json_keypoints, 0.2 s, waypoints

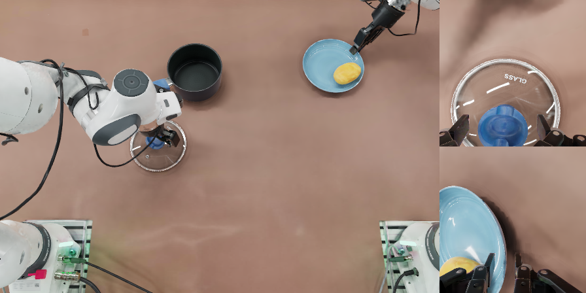R 629 -410 31, -30 39 -87, 50 -71 -50, 26. L 315 229 49, 2 2 -100, -41 -91 -3, 85. Camera -47 34 1049, 32 1 -95, 0 -100 -1
{"right": {"points": [665.5, -457.5, 135.6, 617.5, -393.7, 43.0, 640.8, -426.6, 19.9]}, "left": {"points": [312.9, 226.7, 168.7, 293.5, 181.2, 47.5, 336.2, 277.2, 50.1]}}

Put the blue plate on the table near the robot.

{"right": {"points": [664.6, -453.8, 132.7, 624.9, -397.1, 34.1, 635.1, -411.6, 23.8]}, "left": {"points": [315.8, 221.7, 158.1, 294.3, 176.0, 37.2, 337.1, 272.4, 39.1]}}
